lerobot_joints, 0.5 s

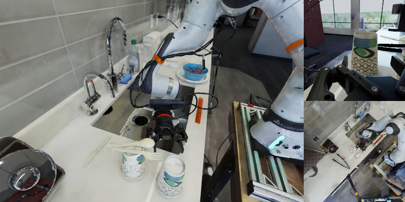R joints -18 50 21 -120 57 97 18, 359 276 71, -44 90 1, 90 44 0, 88. Camera 326 568 500, 27 -75 -61, -93 -38 5
{"j1.pos": -18.3, "j2.pos": 49.7, "j3.pos": 21.2, "j4.pos": -119.8, "j5.pos": 56.7, "j6.pos": 97.3, "j7.pos": 17.8, "grip.pos": 100}

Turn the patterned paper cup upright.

{"j1.pos": -14.4, "j2.pos": 46.3, "j3.pos": 24.9, "j4.pos": -126.3, "j5.pos": 64.6, "j6.pos": 104.7, "j7.pos": 15.2, "grip.pos": 100}
